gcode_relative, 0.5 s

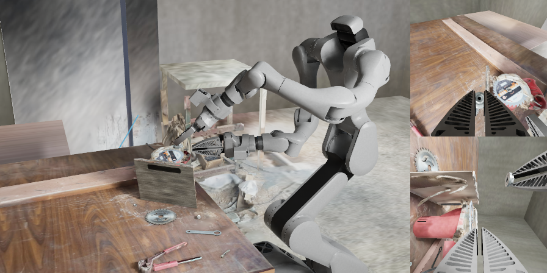R 457 -103 216, 92 -38 -8, 11 6 99, 9. L 564 -7 298, 59 -43 -69, -59 -81 1, 18. Base. Camera 1105 1514 903, -37 -86 -34, -92 39 0

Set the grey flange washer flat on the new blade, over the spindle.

T1 G91 G1 X-29.8 Y-90.5 Z32.3 A5.7 B0.3 C18.7 S8.4
T2 G91 G1 X2.1 Y-87.8 Z-19.0 A-3.4 B2.4 C-0.6 S5.8
M100 (base) 0.0 0.3 0.0
